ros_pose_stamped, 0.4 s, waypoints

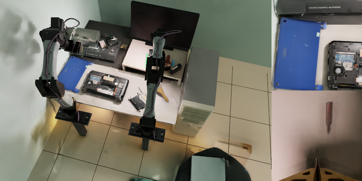R 445 -193 100, 4 2 -100, 12 -99 -1, 3. L 275 276 306, 47 -1 -88, 1 -100 1, 94. Camera -473 -274 1284, 49 12 -86, 23 -97 0
right_pose: {position: {x: 0.4451, y: -0.1930, z: 0.0999}, orientation: {x: -0.998, y: -0.061, z: -0.020, w: 0.007}}
right_gripper: {position: 0.0034}
left_pose: {position: {x: 0.2751, y: 0.2759, z: 0.3058}, orientation: {x: 0.970, y: 0.005, z: 0.242, w: 0.004}}
left_gripper: {position: 0.0944}

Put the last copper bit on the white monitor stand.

right_pose: {position: {x: 0.4530, y: -0.1923, z: 0.0851}, orientation: {x: -0.998, y: -0.062, z: -0.025, w: 0.005}}
right_gripper: {position: 0.0000}
left_pose: {position: {x: 0.2750, y: 0.2759, z: 0.3059}, orientation: {x: 0.970, y: 0.005, z: 0.242, w: 0.004}}
